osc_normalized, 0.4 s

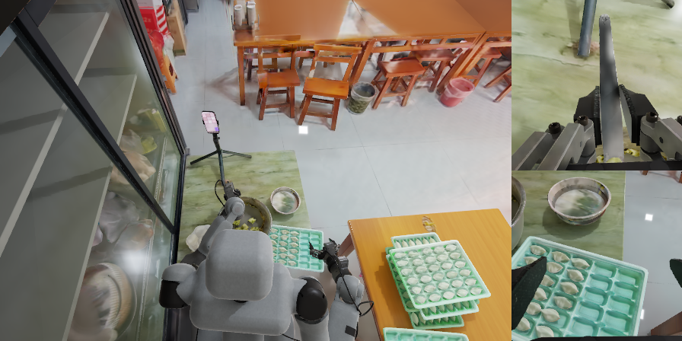R 302 -338 256, 79 21 -58, 26 -96 1, 100. L 580 136 187, 65 18 -74, 39 -91 12, 16. Camera -116 -40 1495, 54 3 -84, 7 -100 1

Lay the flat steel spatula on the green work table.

[0.000, 0.000, 0.000, 0.000, 0.000, 0.000, -1.00, 0.146, 0.209, 0.024, -0.109, 0.126, 0.118, 1.00]
